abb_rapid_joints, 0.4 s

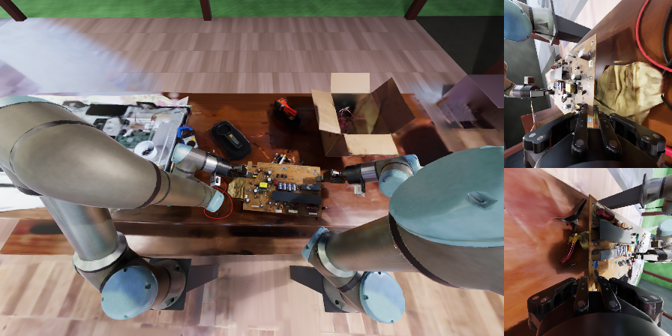R joints 47 -87 137 -113 -52 -50, 400 -295 74, 16 70 -70, -4 71 70, 15. L joints 60 -61 134 -198 -133 -34, 418 29 70, 1 -79 -61, 16 60 -78, 15. Camera 75 2 775, 48 1 -88, 1 -100 -1
T_ROB_R: MoveAbsJ [46.6,-87.4,136.6,-112.7,-52.0,-50.2], vmax, fine, tool0;
T_ROB_R: g_MoveTo 14.5;
T_ROB_L: MoveAbsJ [59.8,-60.9,133.8,-197.7,-133.2,-34.5], vmax, fine, tool0;
T_ROB_L: g_MoveTo 15.1;

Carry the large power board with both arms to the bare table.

T_ROB_R: MoveAbsJ [43.4,-86.3,134.6,-109.8,-53.4,-53.6], vmax, fine, tool0;
T_ROB_R: g_MoveTo 0.0;
T_ROB_L: MoveAbsJ [56.5,-59.7,132.5,-200.1,-131.2,-38.3], vmax, fine, tool0;
T_ROB_L: g_MoveTo 0.0;
